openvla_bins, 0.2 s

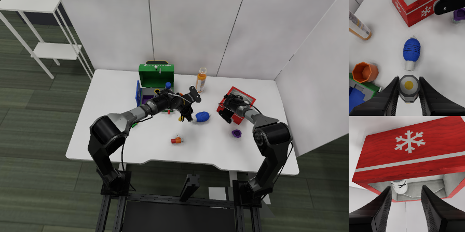R 340 -53 1012, 43 3 90, -65 -69 33, 43. L 71 -30 904, 41 16 90, 41 85 -34, 26. Camera 961, 2 -48 -88

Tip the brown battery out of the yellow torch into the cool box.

104 104 110 157 101 139 110 123 113 123 109 138 77 0
